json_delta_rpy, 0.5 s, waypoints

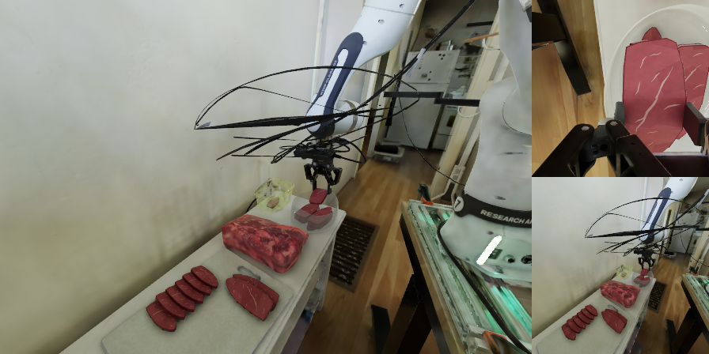R 380 -188 149, -10 6 -99, 94 -31 -12, 56. Camera 322 562 523, 33 -85 -41, -93 -36 1

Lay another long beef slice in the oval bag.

{"arm": {"position": {"x": -7.4, "y": -7.1, "z": -91.3}, "rotation": {"roll": -0.6, "pitch": 1.6, "yaw": -3.6}, "grip": 0.47}}
